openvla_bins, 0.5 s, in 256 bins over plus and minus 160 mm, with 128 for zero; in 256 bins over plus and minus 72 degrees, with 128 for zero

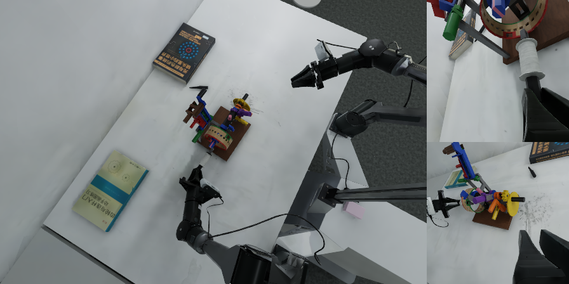R 281 -209 751, -84 25 48, 17 -73 67, 19. L -60 114 812, 5 -74 67, 59 56 58, 14. Camera 876, 0 -26 -97

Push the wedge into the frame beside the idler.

128 128 128 128 128 128 53 128 128 128 128 128 128 0
